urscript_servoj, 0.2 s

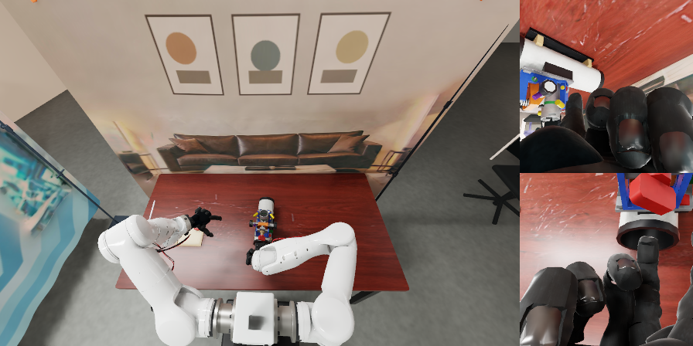R joints -8 -67 -22 -123 -93 -56 31, 346 -15 184, 88 -39 -26, -6 -65 76, 27, tips -54 -136 167, -26 -168 161, -30 -151 102, -14 -149 95, -2 -130 70. L joints -52 -60 109 -113 -10 -12 53, 411 255 246, -14 -40 -91, 94 -34 0, 73, tips -57 112 204, -35 196 198, -1 133 118, 2 131 100, 14 126 83. Camera -71 -30 1282, 63 4 -77, 4 -100 -2
servoj([-0.1404, -1.1628, -0.3755, -2.1521, -1.6209, -0.9801, 0.5449]) # right
rq_move(183) # right
set_thumb([-0.054, -0.136, 0.167]) # right
set_index([-0.026, -0.168, 0.161]) # right
set_middle([-0.030, -0.151, 0.102]) # right
set_ring([-0.014, -0.149, 0.095]) # right
set_little([-0.002, -0.130, 0.070]) # right
servoj([-0.9055, -1.0536, 1.9010, -1.9689, -0.1668, -0.2042, 0.9278]) # left
rq_move(54) # left
set_thumb([-0.057, 0.112, 0.204]) # left
set_index([-0.035, 0.196, 0.198]) # left
set_middle([-0.001, 0.133, 0.118]) # left
set_ring([0.002, 0.131, 0.100]) # left
set_little([0.014, 0.126, 0.083]) # left

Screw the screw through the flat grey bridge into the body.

servoj([-0.1038, -1.2100, -0.4118, -2.1250, -1.6005, -0.9639, 0.5411]) # right
rq_move(187) # right
set_little([-0.003, -0.130, 0.070]) # right
rq_move(48) # left
set_thumb([-0.056, 0.113, 0.204]) # left
set_index([-0.034, 0.196, 0.198]) # left
